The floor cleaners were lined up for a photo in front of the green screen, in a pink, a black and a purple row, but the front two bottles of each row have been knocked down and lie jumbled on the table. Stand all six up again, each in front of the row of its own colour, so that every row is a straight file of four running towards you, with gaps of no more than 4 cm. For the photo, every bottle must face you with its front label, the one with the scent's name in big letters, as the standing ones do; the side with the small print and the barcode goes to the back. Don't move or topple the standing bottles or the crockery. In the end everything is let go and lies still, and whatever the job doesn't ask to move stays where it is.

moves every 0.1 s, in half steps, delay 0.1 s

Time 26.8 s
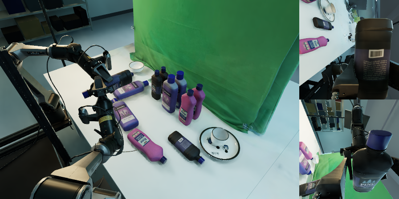C543 R449606386471467590509406468092 L462606386572528436508406467071

R500502497500500497460
R500502497500500497460
R500500497501500498460
R500500497501500498460
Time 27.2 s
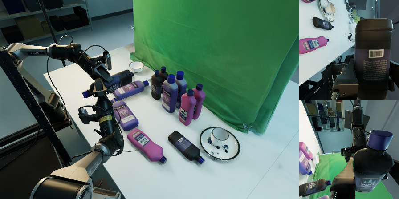C543 R449606386471467590509405469072 L462606386572528436508406468071

R500500497501500498460
R501496496 L500506500502500501530
R499492494504500498490 L502510501502500501530
R499492494 L502510501502500501524
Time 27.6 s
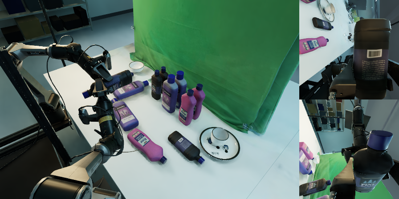C543 R449608386471470591509405472072 L462605386572527436507406468097

R498482493508500499490 L500516500502500504505
R500480487510500497490 L493514505
R503482480507502498490 L488512511
R512486479505504504490 L474506526
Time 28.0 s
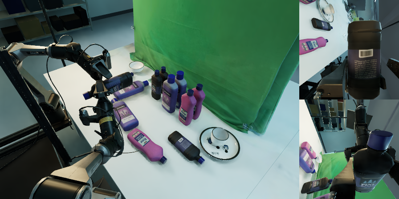C543 R449609385472471591508404472072 L462604387573527437507406468099

R519490482503506510490 L461504536502502504500
R528490500501508518490 L455506551508500506500
R537482514504510524490 L454514561511498509500
R530464514511508519490 L465526547511500512500
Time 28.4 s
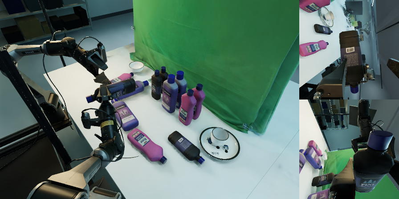C543 R454614386480476595517404480072 L456600398577526442506406466099

R530460524513510523490 L475532554516494512500
R531456535514510524490 L482534565518490512500
R531454538516510525490 L484536572520486513500
R532454541516512525490 L489542575520484516500
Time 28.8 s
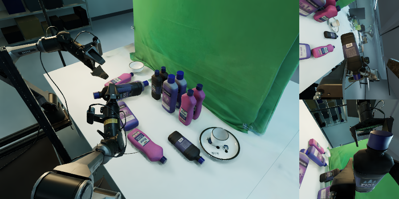C543 R460615392490478597530406482072 L453600409581532451511410458099

R530454542516512525490 L489546578521484519500
R529456544517514524490 L492548581519482518500
R532458543517514524490 L491552582519482521500
R532460543517516524490 L492556583518482522500
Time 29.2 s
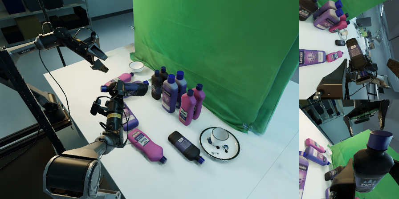C543 R464617399501480598542411481072 L452602421584539464519415451099

R529458544518516522490 L492558583517482524500
R528458542518516522490 L491566585514484527500
R528460542518518519490 L491572585515484530500
R528460542518518519490 L488574585514486531500
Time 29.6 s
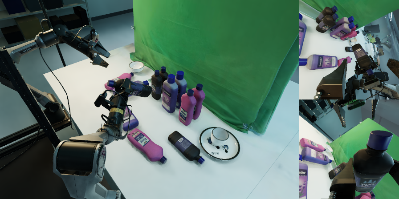C543 R470620408515483597555419477072 L451607436584550481533423445099

R518456529517512511490 L490564558507492526500
R518458529517512511490 L488566557506492528500
R517460534518514512490 L487572561505492529500
R519462541519518515490 L484580574507490533500
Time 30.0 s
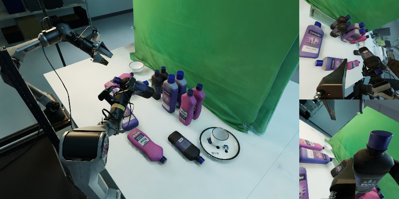C543 R474622414523486596560425474072 L450612445581557489542429443099

R514458527518514509490 L488568554503494528500
R516458525518514509490 L486570553504496531500
R516458531518516512490 L484576559504496534500
R517464539519518515490 L481588569504494537500
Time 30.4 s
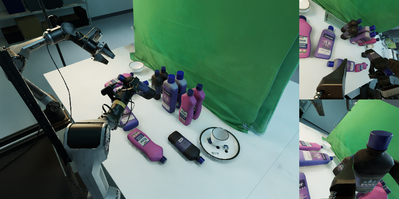C543 R477625419533489594566432469072 L449618455575566496552438441099

R512460527517514508490 L481574549501496531500
R513462526517514508490 L483576548501498531500
R513464528517516511490 L482580555501500534500
R515466535517518514490 L480590563502500540500
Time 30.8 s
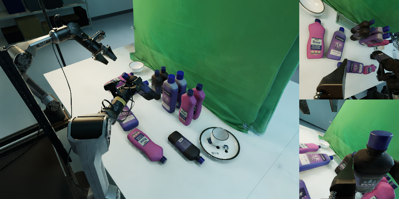C543 R480628425542493590570439463072 L448626464567575501561447441099

R510462523517514508490 L482576545499500533500
R510464523517514508490 L482578542499502533500
R512466527517516511490 L483584548500502536500
R513468536517518514490 L481594556502502540500
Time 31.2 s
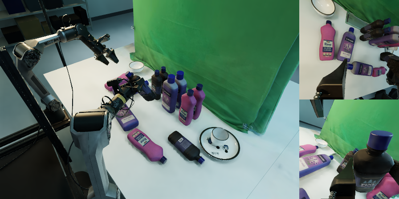C543 R483632430550497586573448456072 L447634473556583504567457439099

R509462525515514507490 L480578541499502533500
R507466523515514507490 L483578538499502533500
R509468527515516510490 L486584543500502536500
R512472533517518514490 L486594553500504538500
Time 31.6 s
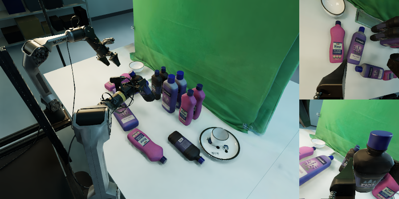C543 R485635435558502582574456449072 L447643481545589507572469437099

R508464522515512507490 L485578534498502532500
R507466521515512507490 L487578533499504533500
R507470526515514510490 L489584537500506536500
R509472533517518514490 L490594545502506540500
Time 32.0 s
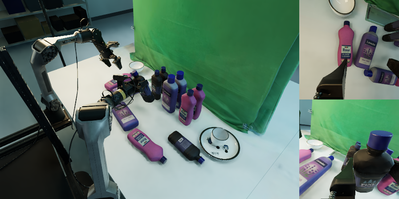C543 R487639439564507577573465442072 L448651489534594509574480435099

R511482537517520521490 L487602546500506541500
R514486540517522524490 L486600540500506541500
R512480530515516517490 L484582526498504534500
R510482529514514514490 L482566513498502529500
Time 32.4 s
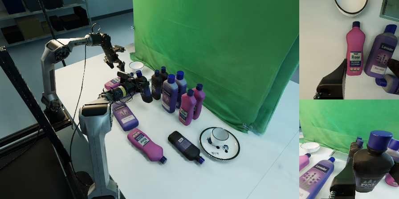C543 R490645445572515568570481431072 L449664498518598511574494432099

R509480530514514514490 L479554507496502525500
R509472527514512511490 L479546504495502522500
R507470523513510510490 L480538497495502519500
R507468521514508508490 L478532493495500516500
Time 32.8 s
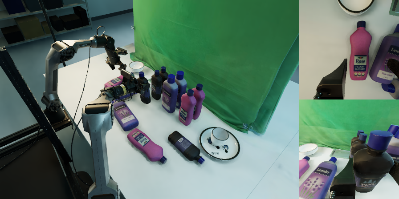C543 R491649449574521564566489426072 L449667500514598512573498432099

R508464519513508506490 L480530489493500515500
R509462517512508504490 L480528489494500513500
R510460516510506503490 L480528489494500513500
R510458513512506502490 L480530489494500513500
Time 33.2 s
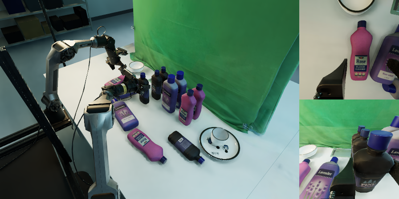C543 R492652451575525560563496423072 L448667500513598512573499432099

R510458513512504502490 L482528491493500512500
R508456512511504499490 L486520492495500509500
R507454511510504497490 L491510495
R507450508509502495490 L497504498
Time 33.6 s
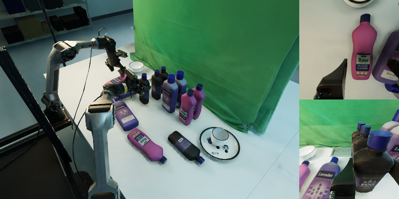C543 R493655453576528559561500421072 L446671498508599510573501432099

R505446507509500492490
R505444504509500492490
R505442504509500492490
R505442504509500492490
R505442504509500492490
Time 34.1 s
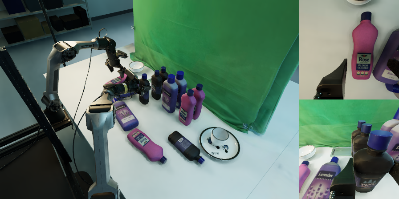C543 R493655453576528558561500421072 L446671498508599510573501432099

R505448504509500492490
R504458501508500493490
R503470500505500497490
R501482498
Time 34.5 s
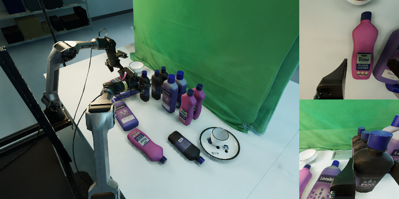C543 R494649454577524559561501421072 L446671498508599510573501432099

R500494500
hold
hold
hold
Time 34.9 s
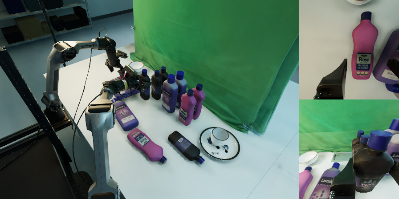C543 R494648454577524559561501421072 L446671498508599509573501432099

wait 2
R502506501 L502516501498500503500
R504510501 L503534500492500507500
R512518504 L503556500490502510500
R517526508 L504570501488502511500
R518536509 L504570501490502510500
R514544511 L503560502492502507500
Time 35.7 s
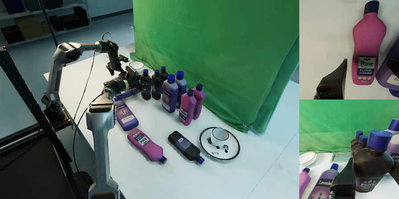C543 R497650454578523558560501420072 L446682497501600502573501432099

R508540512 L505544504
R504540511 L506536505498502503500
R501538508 L505534507
R499534507 L505528507
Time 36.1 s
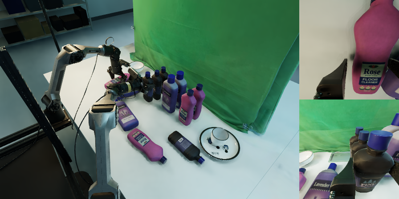C543 R498653455578523559560501420072 L445688497498600500573501431099

R498534506 L507516508
R498534503 L505510507
R498536503 L503504505
R498536503 L503500505
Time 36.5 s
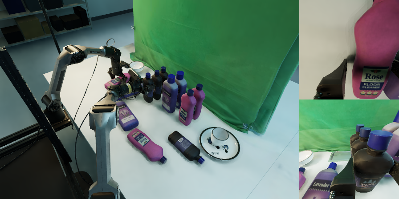C543 R498655455577522559560502420072 L446689497498600500573501431099

R493536505494498501490 L503500505
R491536508493498502490 L503500505
R492530507 L503500505
R493520505 L503500505
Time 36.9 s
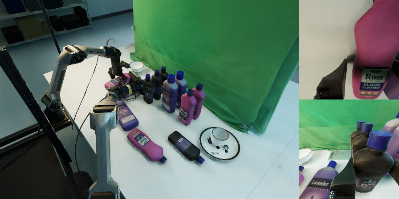C543 R498658456577523559561500420072 L446689497498600500573501431099

R492516504498498503528 L503500505501500498460
R492516504498498503528 L503500502501500498460
R493518502499498502522 L503500502501500498460
R493540499492500504500 L500500503500500500460
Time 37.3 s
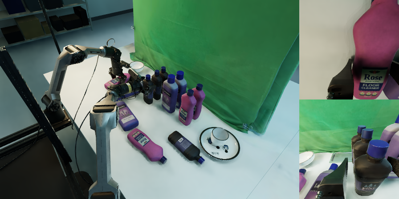C543 R498652457577520560561503421098 L446689497498600500573501431079

R493554499491500505500 L500500503500500500460
R494550498491500505500 L500500503500500500460
R497542498492500504500
R497528498
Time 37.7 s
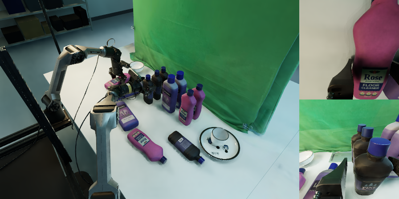C543 R498657456578522559560501420098 L446689498499600500573501431079

R497516500
R497506500
hold
hold
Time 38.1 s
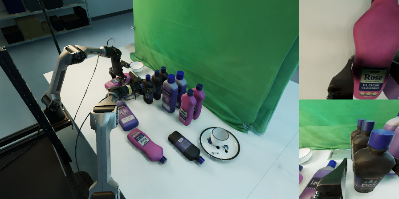C543 R498659456578523559560501420098 L446689498499600500572501431079

hold
R494496498 L502488501501500498490
R489494494 L502476501
R477486487 L502454501505500494490
R465472480 L503434500509500492490
